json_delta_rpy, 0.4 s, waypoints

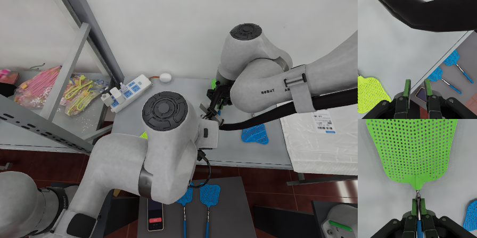R 416 -62 47, -1 -2 -100, -18 -98 2, 9. L 220 63 106, 13 -12 -98, -70 -71 0, 27. Camera 66 71 654, 42 6 -91, 7 -100 -3

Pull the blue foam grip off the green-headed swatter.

{"right": {"position": {"x": -60.5, "y": 6.0, "z": -10.0}, "rotation": {"roll": 0.9, "pitch": -1.4, "yaw": -21.9}, "grip": 0.00}, "left": {"position": {"x": 4.3, "y": -3.7, "z": -4.0}, "rotation": {"roll": -3.1, "pitch": -2.6, "yaw": -1.9}}}
